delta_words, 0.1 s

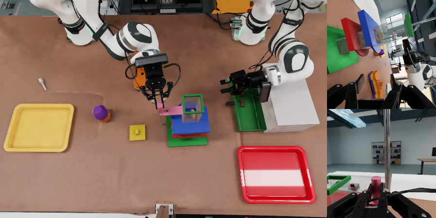R -31 714 285, 17 5 -98, -99 0 -17, 22. L 245 813 412, -97 21 -12, -23 -95 23, 62. Camera 1039, -2 93 35, 100 2 0

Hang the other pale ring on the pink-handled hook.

R right 16 down 1 away 1 tipaway 0 close 22 L right 0 close 1
